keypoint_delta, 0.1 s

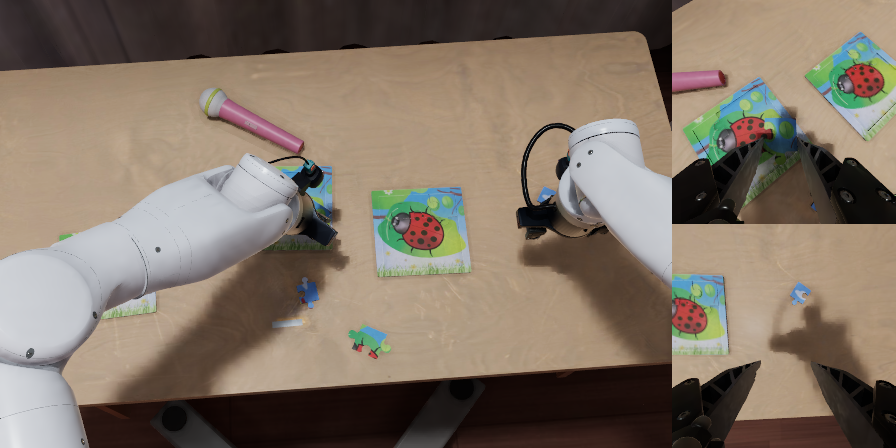R 319 988 381, 6 100 7, 100 -7 5, 57. L -44 1042 428, 23 92 31, 80 0 -60, 39. Camera 1091, 0 93 37, 100 0 0

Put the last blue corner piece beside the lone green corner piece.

R500500500495501499504500500 L507499508495499510497500497
